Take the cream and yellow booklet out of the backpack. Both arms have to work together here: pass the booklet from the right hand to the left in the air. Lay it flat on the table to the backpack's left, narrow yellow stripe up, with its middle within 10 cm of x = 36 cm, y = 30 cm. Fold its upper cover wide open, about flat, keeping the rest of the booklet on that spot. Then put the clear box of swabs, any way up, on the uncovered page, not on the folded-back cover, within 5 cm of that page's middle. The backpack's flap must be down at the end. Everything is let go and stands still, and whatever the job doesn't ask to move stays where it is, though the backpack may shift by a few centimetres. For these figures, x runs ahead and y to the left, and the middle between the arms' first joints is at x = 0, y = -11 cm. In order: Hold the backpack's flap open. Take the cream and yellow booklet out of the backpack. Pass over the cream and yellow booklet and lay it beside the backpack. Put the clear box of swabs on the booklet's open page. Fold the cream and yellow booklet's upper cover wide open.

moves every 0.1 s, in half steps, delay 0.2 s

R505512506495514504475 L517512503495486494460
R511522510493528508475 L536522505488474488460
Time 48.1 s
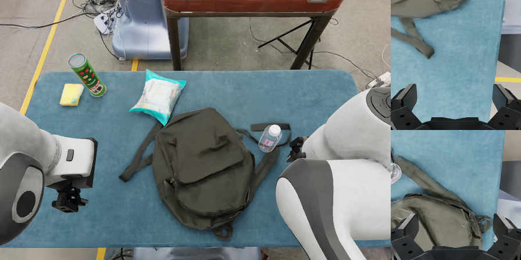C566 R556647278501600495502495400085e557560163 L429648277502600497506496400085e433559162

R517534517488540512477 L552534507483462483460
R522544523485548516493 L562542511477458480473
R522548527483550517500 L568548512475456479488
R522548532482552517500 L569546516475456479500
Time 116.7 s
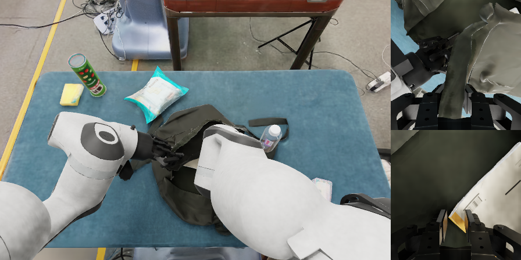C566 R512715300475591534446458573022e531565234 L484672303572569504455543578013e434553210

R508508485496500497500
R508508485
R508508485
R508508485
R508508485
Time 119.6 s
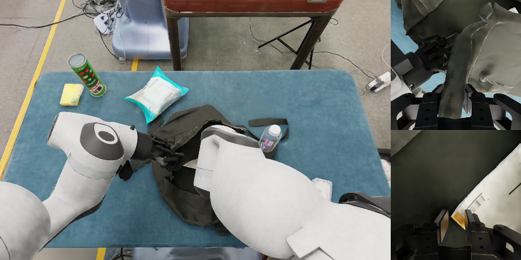C566 R513716300476592532446460574022e531565235 L484672303572569504455543578013e434553210

R496502511
R496502511
R496502511
R496502511
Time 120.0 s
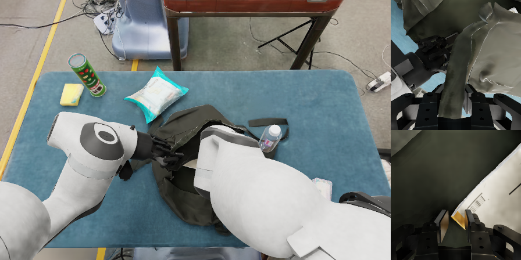C566 R513716300476592532446460574022e531565235 L484672303572569504455543578013e434553210

R496502511
R496502511
R496502511
R496502511
R496502511
R496502511
R496502511
R496502511
R497500508500500500507
R498498505500500500507
R499496503499500498507
R502494499
R498492501496500497500
R498490501
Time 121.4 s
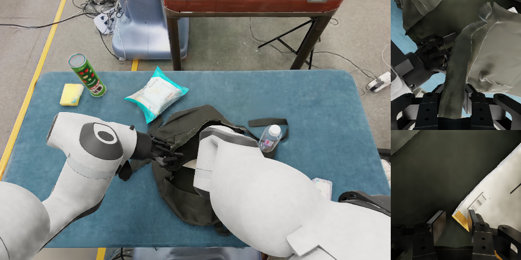C566 R513716300477592531446461574029e531565235 L483672303572569504455543578013e434553210

R497492504494500496500
R495492504494500496500
R495494504
R495494504
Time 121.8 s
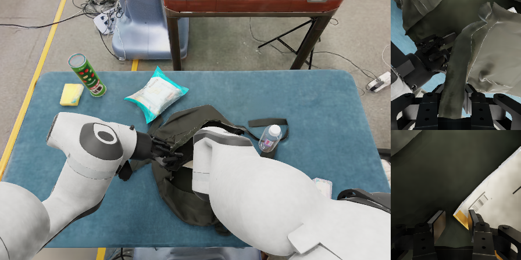C566 R513716299479594528445465575029e532565236 L483672303572569504455543578013e434553210

R495496504
R495498504
R495498504
R495498504
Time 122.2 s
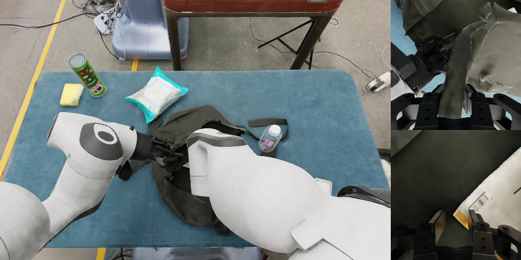C566 R513716299480594527445467576029e532565236 L483673303572569504455543578013e434553210

R495498504
R495498504
R495498504
R495498504
R495498504
R495498504
R495498504
R495498504
R495498504
R495498504
R495498504
R495496504
R495496504504500503500
R495494504
R495494504506500504500
R495494504506500504500
R495492504507500506500
R495492504507500506500
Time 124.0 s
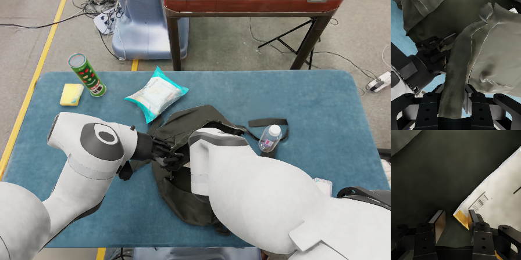C566 R513716299480594528445465576029e532565236 L484673303572569503455543579013e434553210

R496490502507500506500
R496490502507500506500
R496488502507500506500
R496488502504500505500
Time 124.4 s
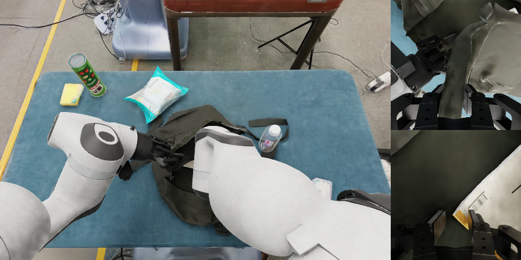C566 R513716300478593530446463575029e531565235 L484673303572569503455543579013e434553210

R496488500
R496488497
R496488497
R496488497
